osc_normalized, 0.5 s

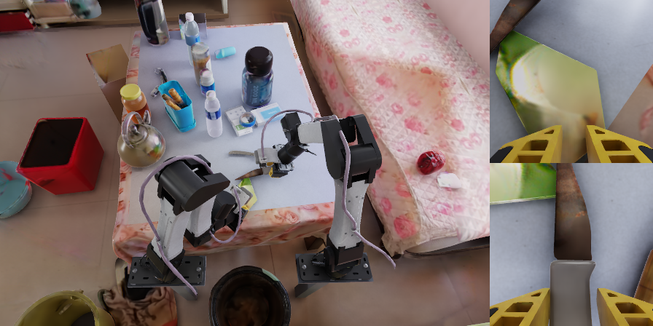R 351 -84 35, 2 43 -90, 98 15 9, 31. L 213 25 17, 56 -53 -64, -69 -73 0, 15. Camera -166 39 907, 53 -3 -85, -2 -100 2

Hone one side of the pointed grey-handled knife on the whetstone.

[-0.250, 0.063, -0.012, -0.069, 0.211, 0.097, 1.00, 0.000, 0.000, -0.004, 0.000, 0.000, 0.000, 0.70]
